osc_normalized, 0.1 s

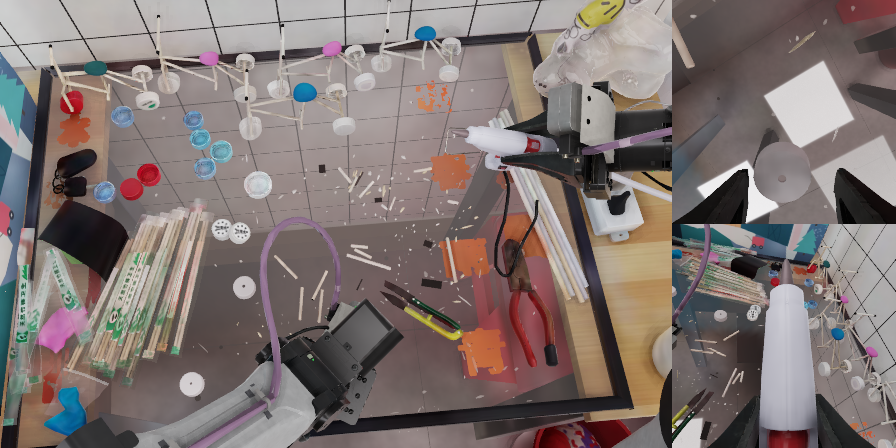R 357 -180 281, 27 87 -42, 95 -16 28, 24. L 184 21 21, 19 -11 -97, -49 -87 0, 44. Camera 56 28 853, 38 -3 -93, -8 -100 0

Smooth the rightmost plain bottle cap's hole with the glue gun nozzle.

[0.000, 0.000, 0.000, 0.000, 0.000, 0.000, 0.79, 0.000, -0.001, -0.002, 0.000, 0.000, 0.000, 0.01]
